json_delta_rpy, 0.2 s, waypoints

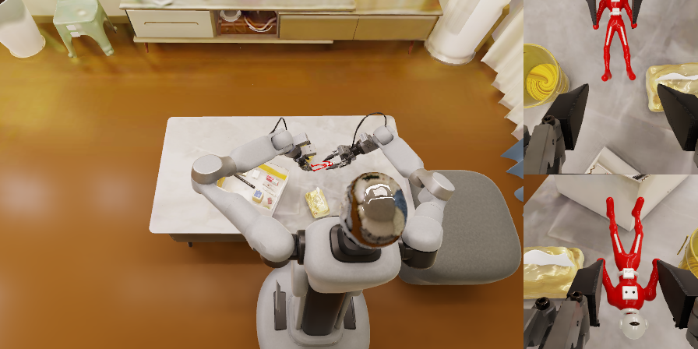R 516 -56 159, -18 80 -57, 97 23 1, 43. L 492 32 208, 9 -51 -85, -98 -20 1, 60. Camera -263 254 1584, 45 0 -89, 0 -100 0

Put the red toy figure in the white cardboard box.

{"right": {"position": {"x": -0.7, "y": -0.5, "z": -1.3}, "rotation": {"roll": -0.3, "pitch": 0.2, "yaw": 0.0}, "grip": 0.00}, "left": {"position": {"x": 1.6, "y": -7.8, "z": 0.6}, "rotation": {"roll": 0.5, "pitch": -0.4, "yaw": 0.5}}}
